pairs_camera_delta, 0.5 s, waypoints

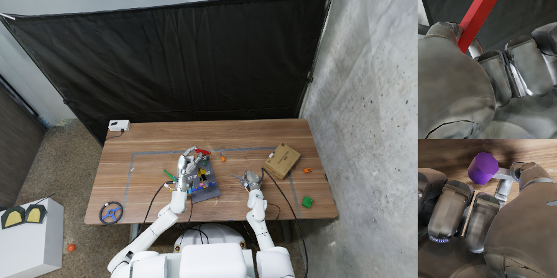R 208 250 1490, -32 31 90, -56 70 -44, 4, tips -35 -157 227, -36 -168 228, -13 -144 130, 6 -146 130, 25 -150 123. L -46 61 1190, 83 -56 9, -49 -63 60, 13, tips -33 151 233, -33 171 232, -12 143 138, 9 144 134, 28 149 125. Camera 1391, -2 -56 -83

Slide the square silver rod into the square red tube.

R: position x=-17 y=-37 z=-57 rotation rx=+9.0 ry=+4.4 rz=-5.7 grip=-4 index index_x=+0 index_y=-1 index_z=+0 | L: position x=-13 y=-1 z=+4 rotation rx=+4.7 ry=-7.4 rz=+15.6 grip=-13 ring ring_x=+0 ring_y=+0 ring_z=+0 little little_x=+0 little_y=+0 little_z=+0
